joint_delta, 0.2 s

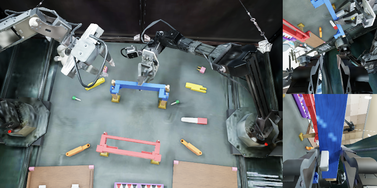R joints -42 42 -12 79 105 -24, 122 -7 182, -93 38 -5, 1 16 99, 36. L joints 29 -14 4 -30 68 68, 100 88 354, -17 -66 -73, 83 -49 25, 27. Camera -184 -12 924, 35 0 -94, 4 -100 1

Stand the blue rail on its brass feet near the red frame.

R507516482504511479464 L500500500500500499501
